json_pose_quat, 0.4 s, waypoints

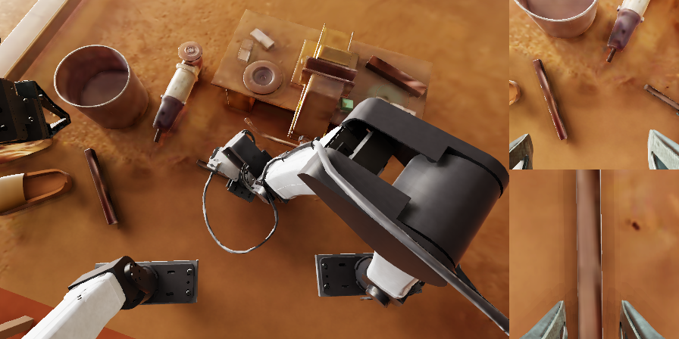R 235 45 20, 20 39 -90, 89 -45 0, 36. L 247 308 342, 39 2 -92, 13 -99 3, 74. Camera 82 11 650, 27 -2 -96, -4 -100 1
{"right": {"position": [0.235, 0.045, 0.020], "rotation": [0.115, -0.830, -0.512, -0.192], "gripper": 0.036}, "left": {"position": [0.247, 0.308, 0.342], "rotation": [0.003, 0.978, 0.065, 0.200], "gripper": 0.074}}

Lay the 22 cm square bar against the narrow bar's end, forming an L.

{"right": {"position": [0.208, 0.006, 0.114], "rotation": [0.120, -0.829, -0.498, -0.226], "gripper": 0.037}, "left": {"position": [0.210, 0.363, 0.224], "rotation": [-0.023, 0.965, 0.165, 0.201], "gripper": 0.060}}
